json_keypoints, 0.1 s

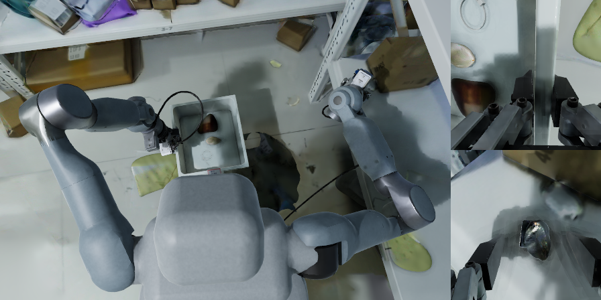R 572 -544 357, 51 -47 -72, -68 -74 0, 63. L 440 128 253, 3 -33 -95, -9 94 -33, 12. Camera -40 -23 1554, 32 -1 -95, -7 -100 -1
{"right": {"points": [510.4, -487.7, 443.5, 600.1, -513.4, 357.3, 543.7, -574.5, 357.0]}, "left": {"points": [436.3, 166.7, 366.2, 438.5, 142.8, 247.5, 441.4, 112.5, 258.0]}}

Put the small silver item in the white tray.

{"right": {"points": [509.5, -488.5, 443.6, 585.4, -529.1, 357.3, 556.6, -560.3, 357.2]}, "left": {"points": [436.5, 166.8, 366.4, 439.3, 137.1, 249.7, 441.1, 118.3, 256.3]}}
